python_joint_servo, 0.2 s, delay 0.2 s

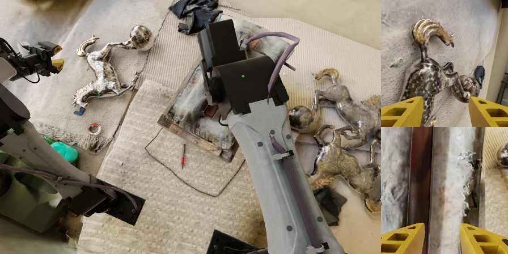R joints 36 109 111 -73 20 40, 374 -15 326, 44 -10 -89, -13 -99 5, 31. L joints 59 138 97 -15 45 -43, 384 625 127, 80 -3 -60, 60 -3 80, 40. Camera 144 5 782, 24 10 -97, 37 -93 0
right.servo_j([0.634, 1.909, 1.934, -1.280, 0.355, 0.698])
right.gripper.move(0.031)
left.servo_j([1.025, 2.414, 1.691, -0.270, 0.779, -0.749])
left.gripper.move(0.040)

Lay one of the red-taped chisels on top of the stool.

right.servo_j([0.843, 1.536, 1.369, -1.132, 0.467, 0.782])
right.gripper.move(0.030)
